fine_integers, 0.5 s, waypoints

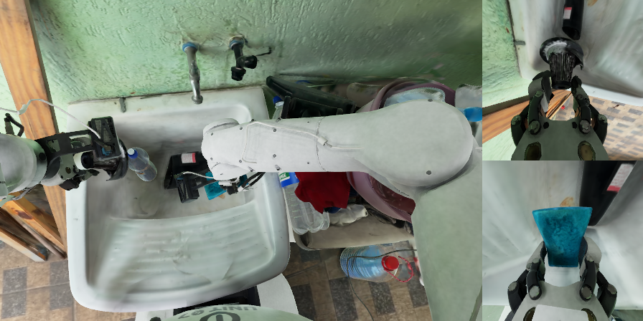R 375 -41 206, 0 -2 -100, 98 21 0, 64. L 385 242 385, 30 -23 -93, -95 -21 -25, 36. Camera 186 3 984, 29 -10 -95, -8 -99 8
37454,-4118,20570,19595,24312,-264,6388,38481,24194,38478,-23572,19687,-6036,3558

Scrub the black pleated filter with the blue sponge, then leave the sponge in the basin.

37448,-4328,14273,19109,24567,-207,2414,41496,24199,39141,-21348,20879,-2424,0
